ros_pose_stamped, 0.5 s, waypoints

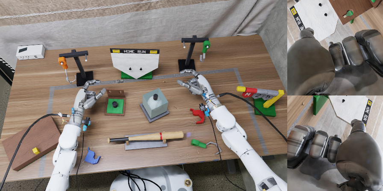R 653 -177 149, 40 91 -13, -88 42 23, 48, tips -53 -132 241, -51 -191 241, -21 -138 141, 0 -139 138, 20 -145 131. L 657 196 141, 38 -92 -7, 88 39 -28, 51, tips -55 132 237, -56 194 237, -21 140 139, 0 142 135, 20 148 127. Camera 115 69 1030, 47 -6 -88, -13 -99 0
right_pose: {position: {x: 0.6526, y: -0.1769, z: 0.1489}, orientation: {x: -0.334, y: 0.675, z: 0.420, w: 0.507}}
right_gripper: {position: 0.0481}
right_thumb: {thumb_x: -0.0531, thumb_y: -0.1321, thumb_z: 0.2408}
right_index: {index_x: -0.0505, index_y: -0.1913, index_z: 0.2411}
right_middle: {middle_x: -0.0206, middle_y: -0.1377, middle_z: 0.1409}
right_ring: {ring_x: 0.0003, ring_y: -0.1391, ring_z: 0.1379}
right_little: {little_x: 0.0200, little_y: -0.1450, little_z: 0.1307}
left_pose: {position: {x: 0.6568, y: 0.1957, z: 0.1410}, orientation: {x: 0.315, y: 0.659, z: -0.456, w: 0.508}}
left_gripper: {position: 0.0506}
left_thumb: {thumb_x: -0.0553, thumb_y: 0.1320, thumb_z: 0.2367}
left_index: {index_x: -0.0558, index_y: 0.1941, index_z: 0.2371}
left_middle: {middle_x: -0.0206, middle_y: 0.1400, middle_z: 0.1394}
left_ring: {ring_x: 0.0002, ring_y: 0.1417, ring_z: 0.1354}
left_little: {little_x: 0.0195, little_y: 0.1478, little_z: 0.1271}

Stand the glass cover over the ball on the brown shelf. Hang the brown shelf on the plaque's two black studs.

right_pose: {position: {x: 0.5969, y: -0.1133, z: 0.1776}, orientation: {x: -0.654, y: 0.620, z: 0.216, w: 0.376}}
right_gripper: {position: 0.0410}
right_thumb: {thumb_x: -0.0517, thumb_y: -0.1350, thumb_z: 0.2404}
right_index: {index_x: -0.0494, index_y: -0.1875, index_z: 0.2408}
left_pose: {position: {x: 0.6322, y: 0.1798, z: 0.1374}, orientation: {x: 0.668, y: 0.605, z: -0.232, w: 0.365}}
left_gripper: {position: 0.0459}
left_thumb: {thumb_x: -0.0548, thumb_y: 0.1334, thumb_z: 0.2366}
left_index: {index_x: -0.0551, index_y: 0.1924, index_z: 0.2370}
